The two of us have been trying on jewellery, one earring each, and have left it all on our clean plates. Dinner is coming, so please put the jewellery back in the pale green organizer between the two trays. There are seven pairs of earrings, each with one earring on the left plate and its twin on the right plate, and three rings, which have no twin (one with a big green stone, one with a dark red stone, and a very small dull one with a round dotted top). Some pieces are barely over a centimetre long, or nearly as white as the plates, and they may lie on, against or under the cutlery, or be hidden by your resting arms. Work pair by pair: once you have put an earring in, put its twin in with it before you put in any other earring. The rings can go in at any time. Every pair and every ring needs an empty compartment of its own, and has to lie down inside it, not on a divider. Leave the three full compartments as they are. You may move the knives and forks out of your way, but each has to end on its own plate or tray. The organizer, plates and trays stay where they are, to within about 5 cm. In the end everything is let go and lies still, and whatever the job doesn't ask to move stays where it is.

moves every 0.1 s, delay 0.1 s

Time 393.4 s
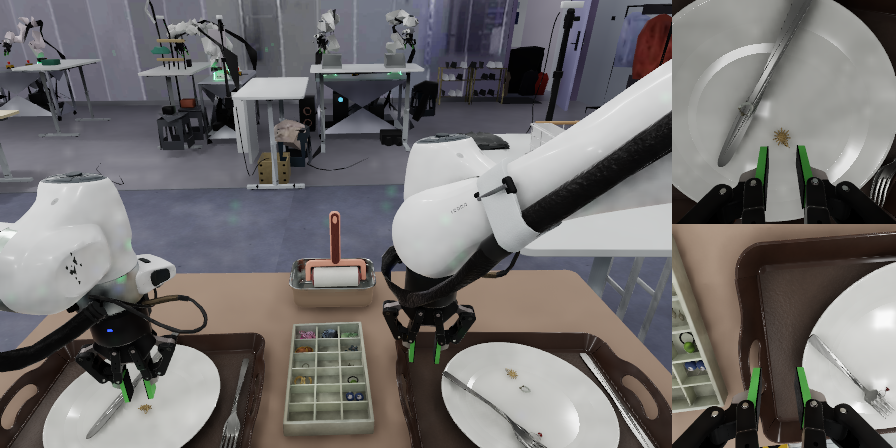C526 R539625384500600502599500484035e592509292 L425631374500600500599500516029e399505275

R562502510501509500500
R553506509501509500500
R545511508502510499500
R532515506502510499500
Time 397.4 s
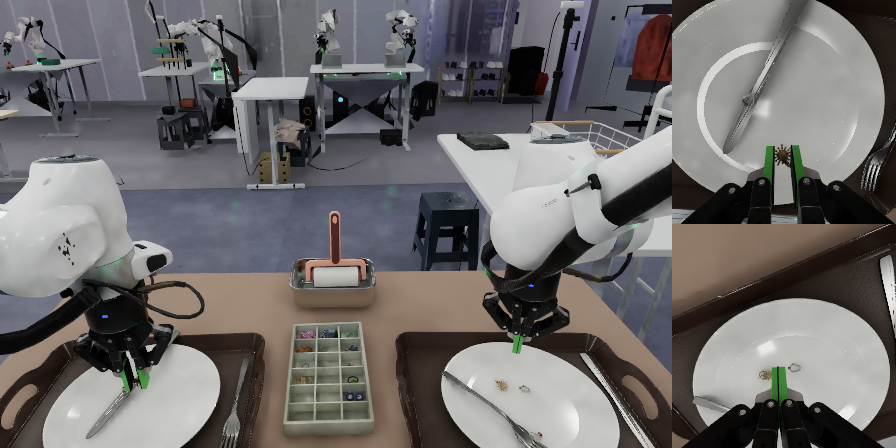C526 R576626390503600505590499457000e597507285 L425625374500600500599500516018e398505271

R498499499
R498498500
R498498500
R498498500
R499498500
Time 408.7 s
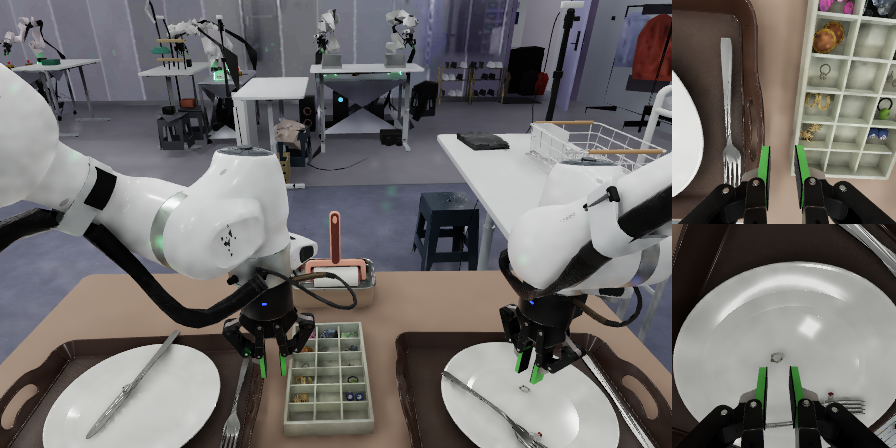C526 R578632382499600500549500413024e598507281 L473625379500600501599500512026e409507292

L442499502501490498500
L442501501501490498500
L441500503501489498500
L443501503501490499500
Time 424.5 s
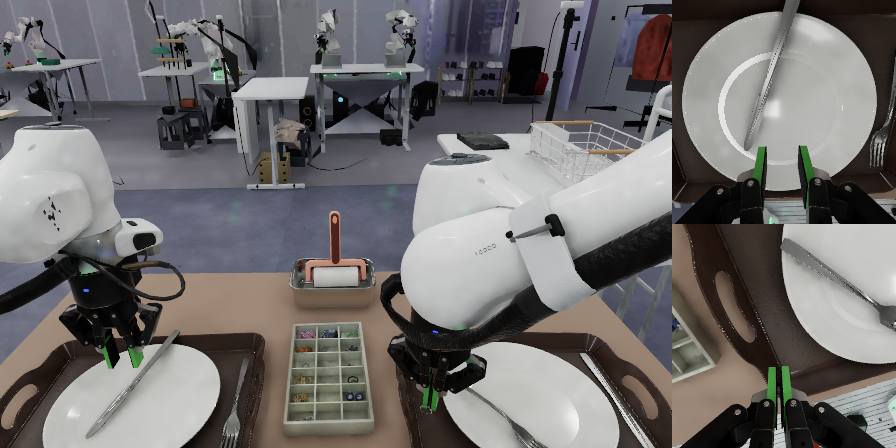C526 R530625362500600500593500463006e593507277 L421617376500600500600500500033e396505269

R444506513499485500494
R456509521499485500494
R479515529500485500494
R493517528500485500494
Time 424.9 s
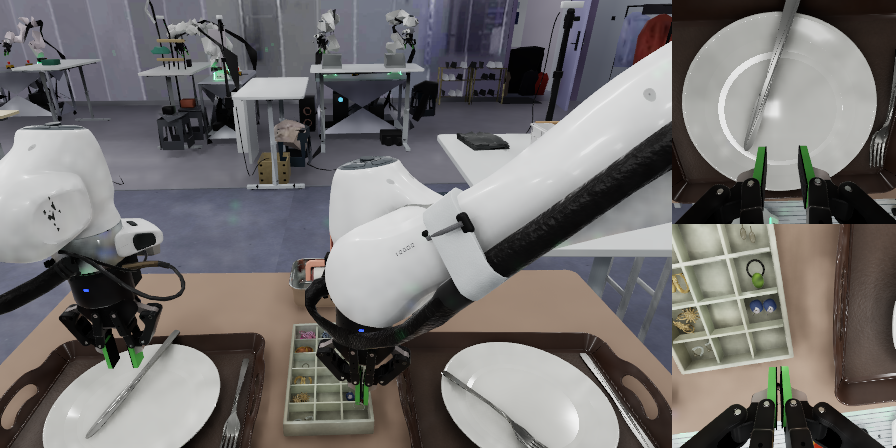C526 R509628368500600500599500486006e587510294 L421617376500600500600500500033e396505269

R501516518500489500494
R499515509500493501494
R497513501500496501494
R498511500
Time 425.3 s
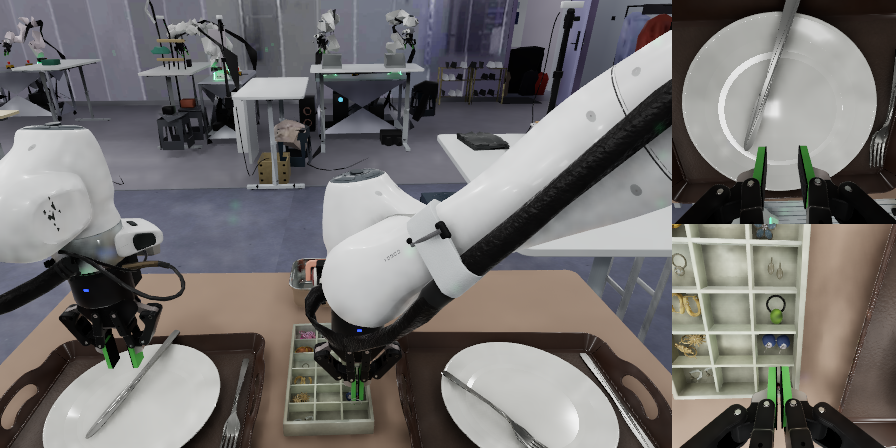C526 R508634374500600500600500501006e585513303 L421617376500600500600500500033e396505269

R499508500
R499506500
R499503500500500500514
R498501500500500500506
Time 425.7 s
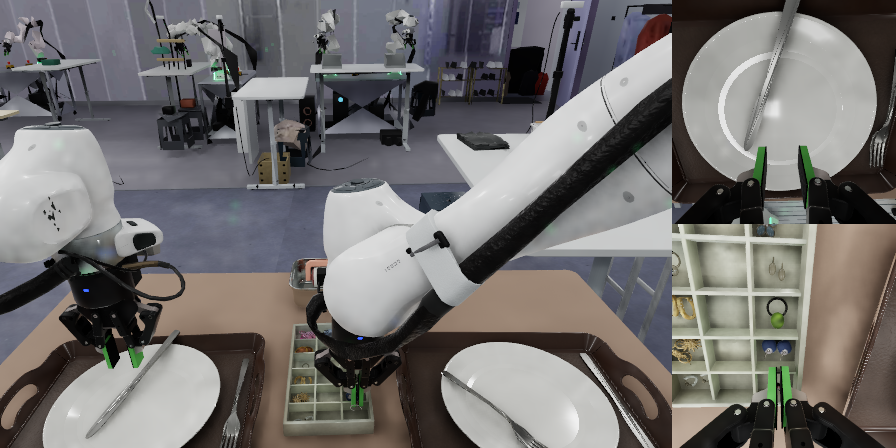C526 R508637374500600499600500502007e585514305 L421617376500600500600500500033e396505269

R498493501500500500505
R499486500
R504475499
R507470497
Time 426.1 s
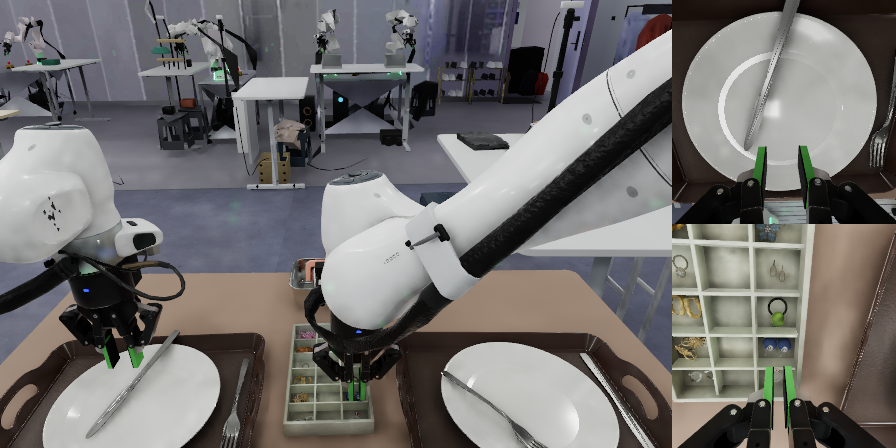C526 R508633374500600500600500502012e585513302 L421617376500600500600500500033e396505269

R523471495
R537475493499501501500
R549482491500502501540
R550485490500501501540
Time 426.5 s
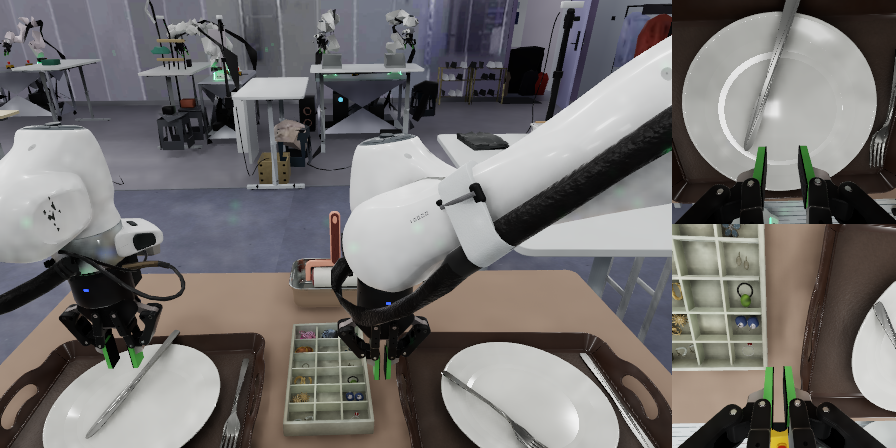C526 R520621373500600500600500501014e590509290 L421617376500600500600500500033e396505269

R545490490500500501540
R541491493500500501536
R532492494499501501527
R527493494499501501518
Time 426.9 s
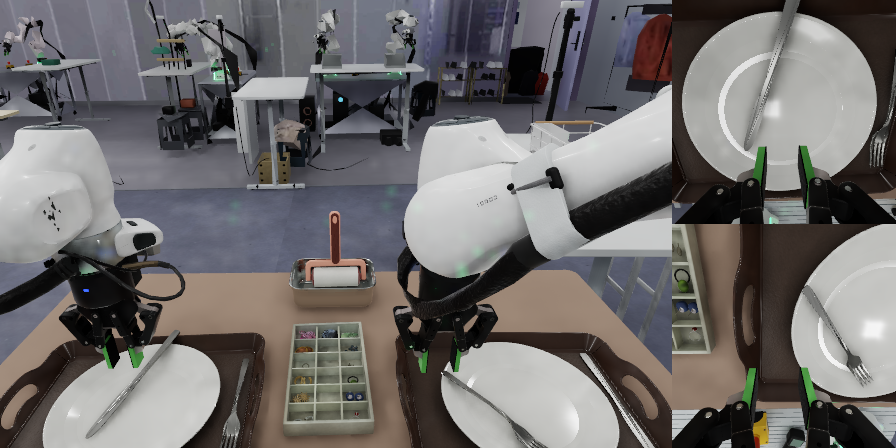C526 R539616370500600500600500500046e594507276 L421617376500600500600500500033e396505269

R519495496500500501509
R514498497
R505500498
hold
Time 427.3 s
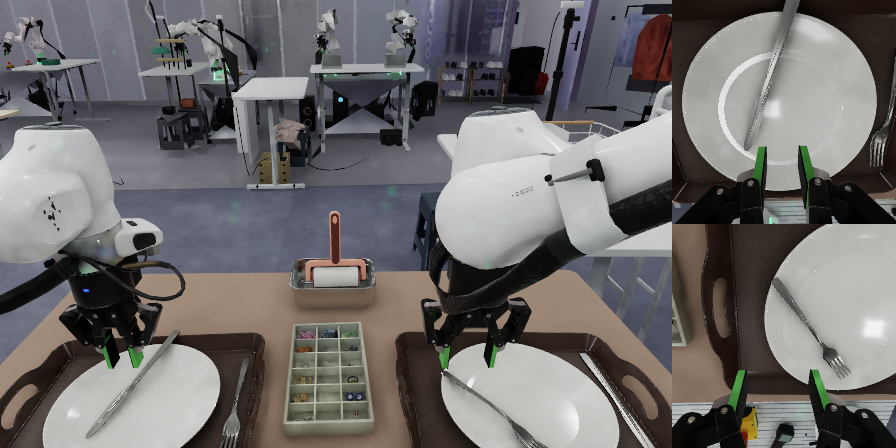C526 R547614369500600500600500499060e596507270 L421617376500600500600500500033e396505269

hold
hold
hold
hold
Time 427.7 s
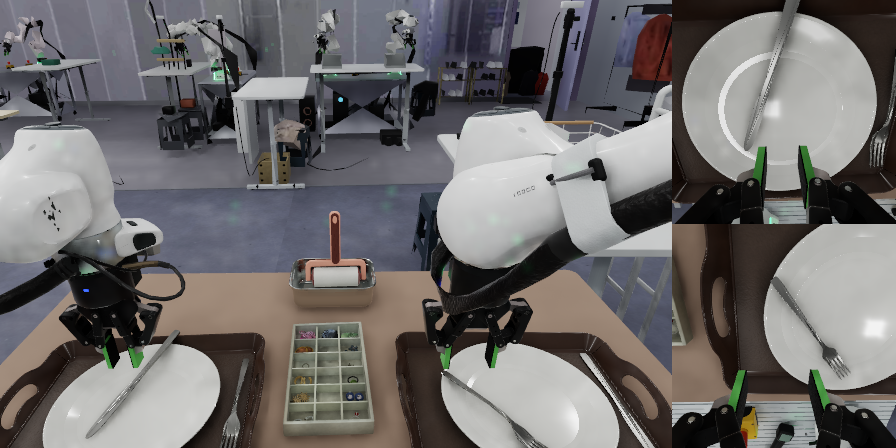C526 R547614368499600500600501499060e596507269 L421617376500600500600500500033e396505269

hold
hold
hold
hold
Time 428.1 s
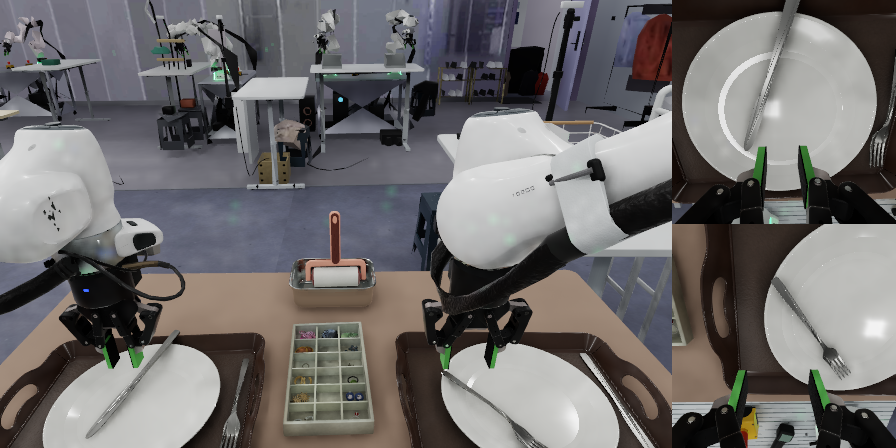C526 R547614368499600500600501499060e596507270 L421617376500600500600500500033e396505269

hold
hold
hold
hold
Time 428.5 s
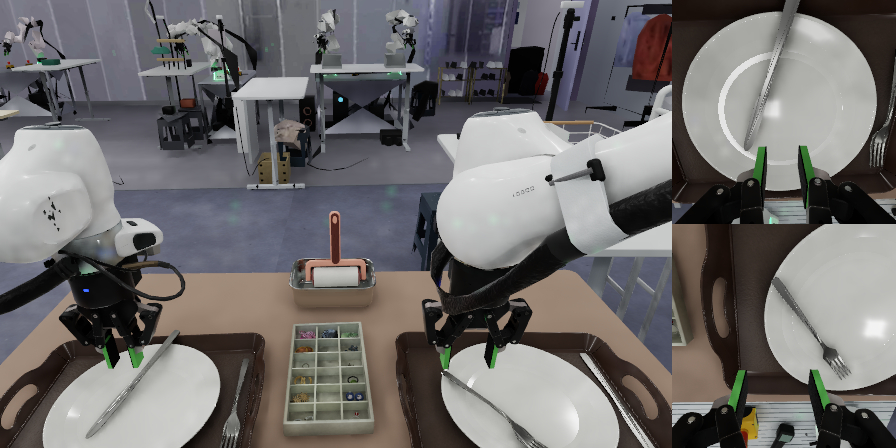C526 R547614368499600500600501499060e596507270 L421617376500600500600500500033e396505269

hold
hold
hold
hold
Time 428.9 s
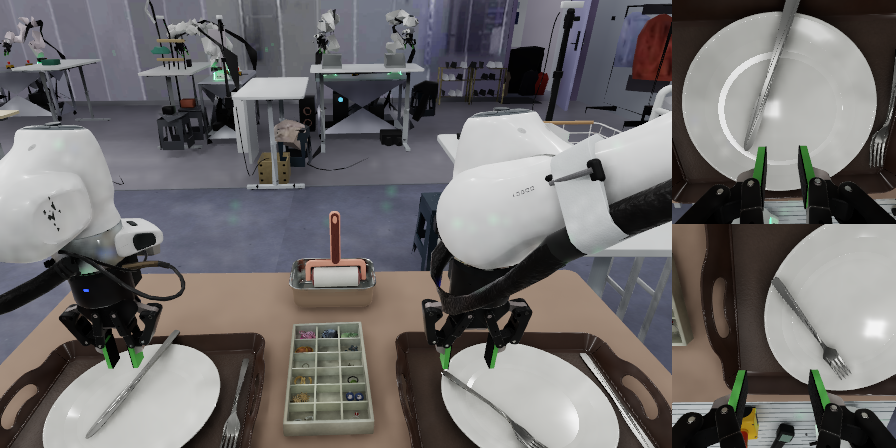C526 R547614368499600500600501499060e596507270 L421617376500600500600500500033e396505269

done
